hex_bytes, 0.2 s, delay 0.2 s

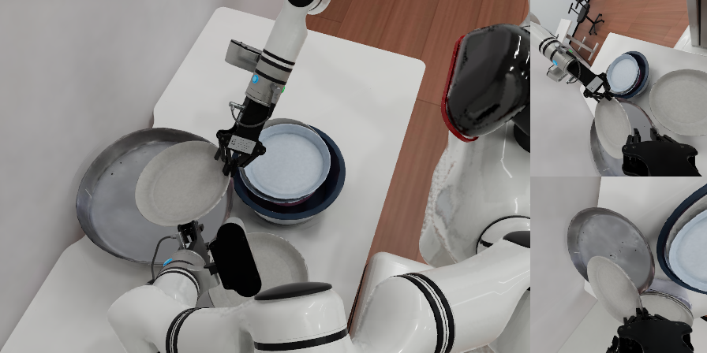R -64 795 490, -39 71 -59, 87 49 1, 4. L -104 775 349, 2 74 67, 30 64 -71, 25. Camera 1023, 0 86 52, 100 0 0

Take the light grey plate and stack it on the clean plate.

7DA83A7EC7F77CC797FFF80080080080080080093B
